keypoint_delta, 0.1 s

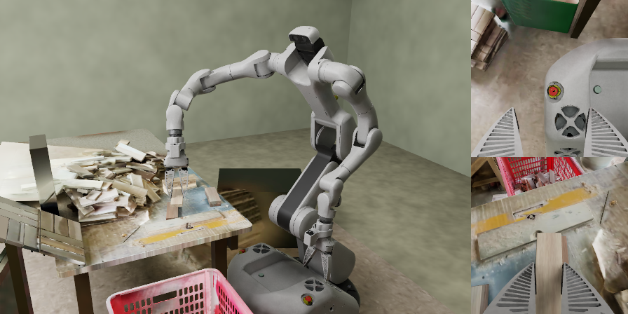R -239 781 1683, 4 91 -42, -100 1 -8, 46. L 350 1143 1673, -11 99 -8, -59 0 81, 119. Base. Camera 854, 0 34 94, 100 0 0

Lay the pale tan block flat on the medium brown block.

R519495519506501509516501497 L500500500503500496497500504 B500500500
